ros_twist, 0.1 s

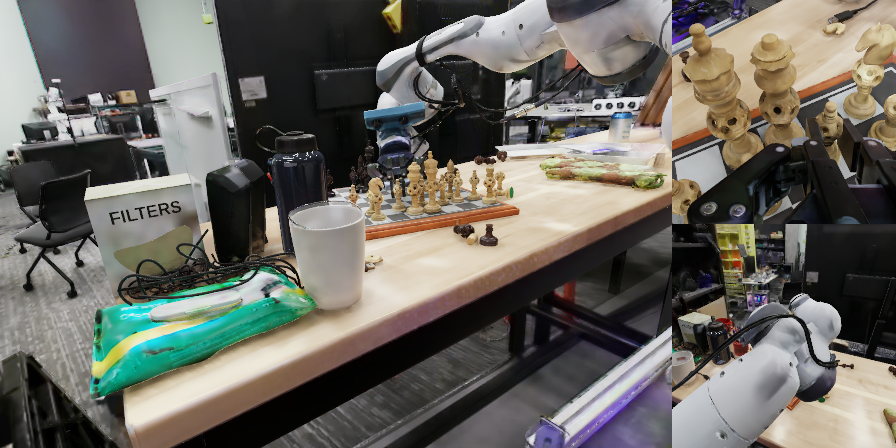R 538 66 64, -68 53 -50, 66 75 -10, 20. Camera -68 576 266, 82 -47 -32, -52 -85 -8

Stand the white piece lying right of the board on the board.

twist: {linear: {x: 0.002, y: 0.000, z: -0.006}, angular: {x: 0.00, y: 0.00, z: 0.00}}
gripper: {position: 0.000}
